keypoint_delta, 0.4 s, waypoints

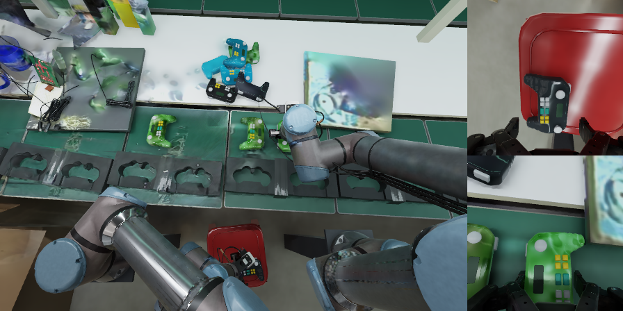R 213 724 335, 16 95 28, 99 -15 -5, 72. L 49 986 -178, 36 93 -11, -13 16 98, 88. Camera 757, 0 94 33, 100 0 0

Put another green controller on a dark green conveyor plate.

R499506500487502502518496499 L500500500501499496499501505
